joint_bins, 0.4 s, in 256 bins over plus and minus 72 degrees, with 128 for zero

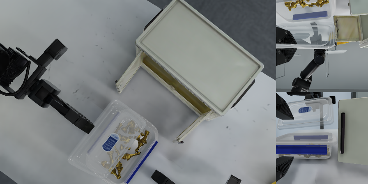R joints -8 -43 43 -70 -66 46 62, 197 -121 89, -7 97 -23, 1 -23 -97, 78. L joints 22 22 9 -110 35 80 -69, 180 96 205, 5 -99 -15, -7 -15 99, 8. Camera 225 -33 954, 14 12 -98, 65 -76 0

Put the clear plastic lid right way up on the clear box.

125 131 131 137 132 125 137 195 125 125 125 134 128 129 129 8
